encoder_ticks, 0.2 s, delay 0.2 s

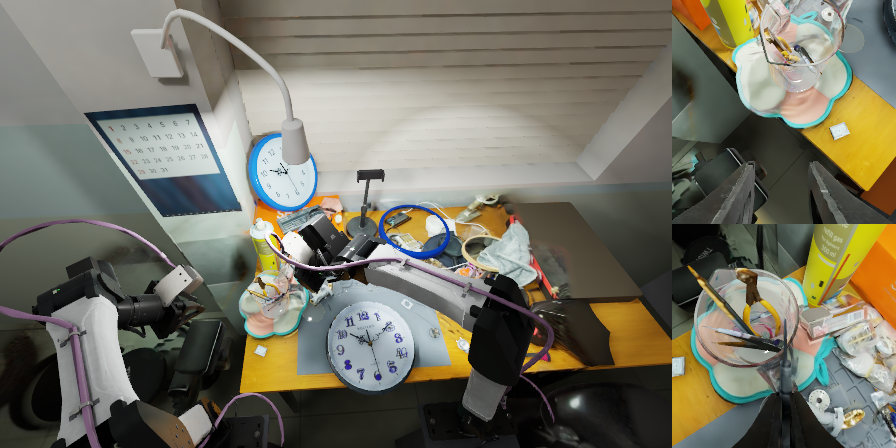R joints 49 104 89 -36 -6 -8, 310 93 202, 33 54 -77, 85 -52 0, 4. L joints 36 71 67 -81 38 80, 224 320 227, 42 -45 -79, -73 -69 1, 27. Camera -66 27 822, 65 -4 -76, -6 -100 0
2601,3234,3063,1638,1979,1959,4,2453,2852,2810,1131,2477,2961,27

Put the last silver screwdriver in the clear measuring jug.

2661,3328,3110,1837,2038,2009,0,2453,2852,2810,1131,2477,2961,28
